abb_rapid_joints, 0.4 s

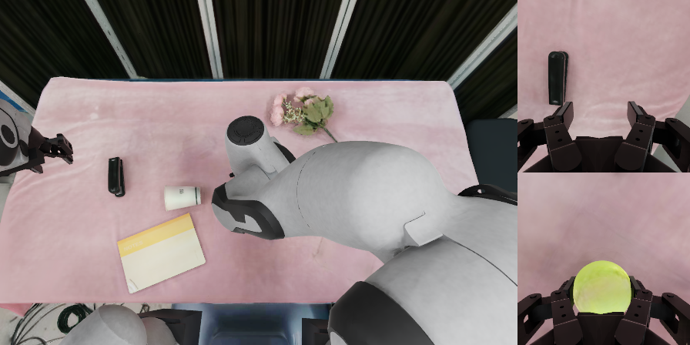R joints 21 17 11 -137 -9 152 50, 418 13 58, -1 -3 -100, -82 -57 3, 55. L joints 55 -1 -24 -139 3 139 138, 412 507 177, -1 5 -100, -43 90 5, 62. Camera 152 -16 868, 36 2 -93, 6 -100 0
T_ROB_R: MoveAbsJ [20.7,16.7,10.8,-137.2,-9.1,152.0,49.6], vmax, fine, tool0;
T_ROB_R: g_MoveTo 55.4;
T_ROB_L: MoveAbsJ [55.4,-1.0,-24.4,-139.0,3.4,138.6,137.8], vmax, fine, tool0;
T_ROB_L: g_MoveTo 62.2;

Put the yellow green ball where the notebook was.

T_ROB_R: MoveAbsJ [21.6,19.2,9.4,-139.3,-9.1,157.8,51.5], vmax, fine, tool0;
T_ROB_R: g_MoveTo 15.1;
T_ROB_L: g_MoveTo 62.1;
